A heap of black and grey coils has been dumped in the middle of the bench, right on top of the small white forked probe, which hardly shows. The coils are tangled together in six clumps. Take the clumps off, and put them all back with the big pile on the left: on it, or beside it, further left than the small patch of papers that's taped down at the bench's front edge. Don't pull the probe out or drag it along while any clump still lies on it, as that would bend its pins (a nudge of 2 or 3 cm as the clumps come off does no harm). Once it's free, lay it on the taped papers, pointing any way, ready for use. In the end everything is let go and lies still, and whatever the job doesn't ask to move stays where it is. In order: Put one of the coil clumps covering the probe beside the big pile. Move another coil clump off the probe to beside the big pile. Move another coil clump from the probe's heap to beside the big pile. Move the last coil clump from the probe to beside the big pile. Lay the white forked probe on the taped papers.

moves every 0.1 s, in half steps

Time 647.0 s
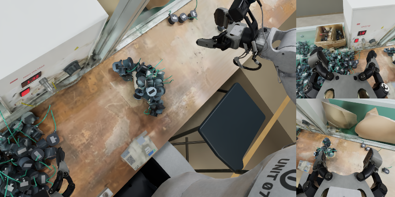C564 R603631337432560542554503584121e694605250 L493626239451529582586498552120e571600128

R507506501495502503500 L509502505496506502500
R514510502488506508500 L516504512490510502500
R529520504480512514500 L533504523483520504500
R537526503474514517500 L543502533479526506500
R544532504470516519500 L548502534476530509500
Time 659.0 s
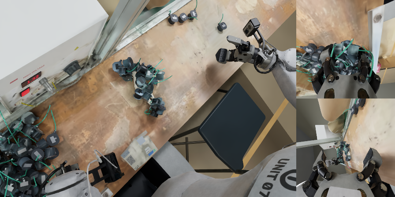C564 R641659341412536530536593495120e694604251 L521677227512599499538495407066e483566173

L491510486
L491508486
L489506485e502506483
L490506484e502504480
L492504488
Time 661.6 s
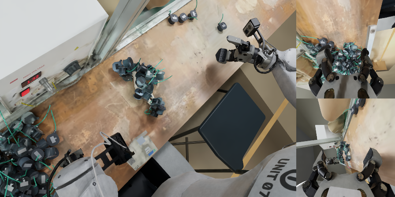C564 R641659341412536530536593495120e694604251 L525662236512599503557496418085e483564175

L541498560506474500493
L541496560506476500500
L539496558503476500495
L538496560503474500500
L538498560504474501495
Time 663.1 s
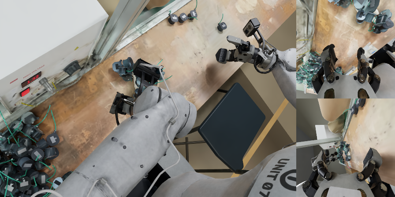C564 R641659341412536530536593495120e694604251 L554660279503598518596502473065e503584212

L538496560503474500500
L536498553504470498494
L531498549506466500494
L533502550503478500495e548502542
L534502549500492500500e548496542
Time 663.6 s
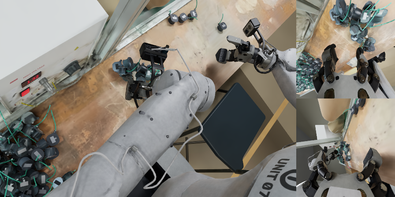C564 R641659341412536530536593495120e694604251 L564661291499598521600502495059e515587222

L518500534
L513502528
L513504528
L516502527
L513502522
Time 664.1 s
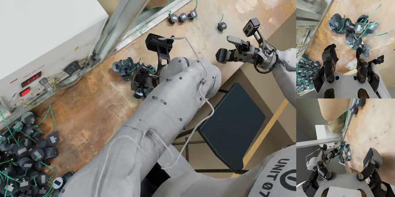C564 R641659341412536530536593495120e694604251 L567661298498598521600503496059e522586227

L511502518
L506502511
L506502508
L506502511
L509502514
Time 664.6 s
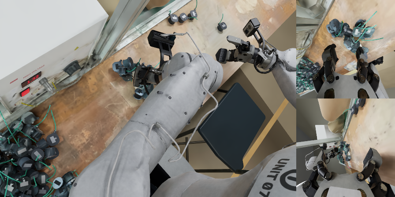C564 R641659341412536530536593495120e694604251 L569662301498598521600503496059e526586229

L509502514
L506500508
hold
hold
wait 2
L499508502
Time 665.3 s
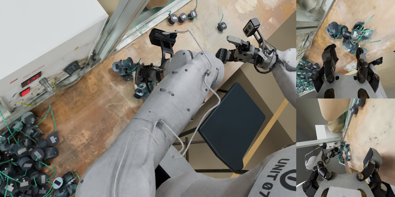C564 R641659341412536530536593495120e694604251 L570662303498598521600503496059e528587230

L497516503
L499532504
L498546506
L497544503
L497536503
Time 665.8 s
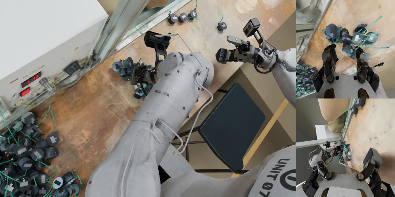C564 R641659341412536530536593495120e694604251 L570670304498598521600503496059e531589230

L500526503
L499520502
L499512502500500500460
L500504500500500500460
L500502500500500500460
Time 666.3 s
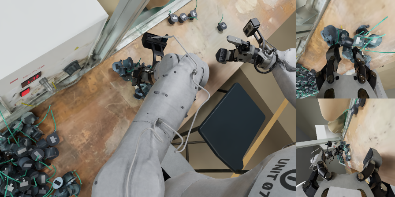C564 R641659341412536530536593495120e694604251 L570674305498598521600503496037e534590230

L500500500500500500464
L500500500500500500464
L500500500502500501464
L500496500
L501492498
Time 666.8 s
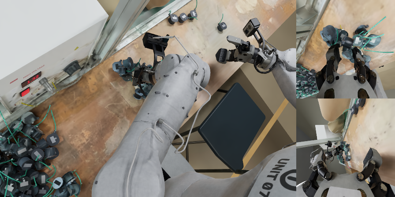C564 R641659341412536530536593495120e694604251 L570673305498598522600503496037e533590230

L498488499
L494484500
L493468502
L495454503
L498440506
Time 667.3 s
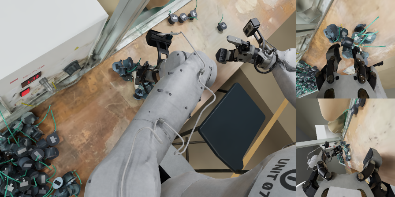C564 R641659341412536530536593495120e694604251 L570666304498598521600503496037e530588230

L497434503
L496448505
L496466505
L496486502
L497494503
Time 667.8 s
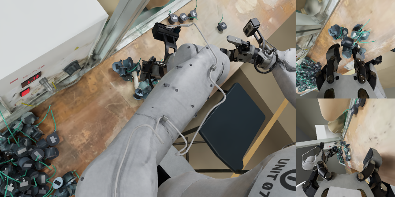C564 R641659341412536530536593495120e694604251 L570658304498598522600503496037e527584231

L496498502
L496498502
L496498502
L496498502
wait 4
L496500489500506500490
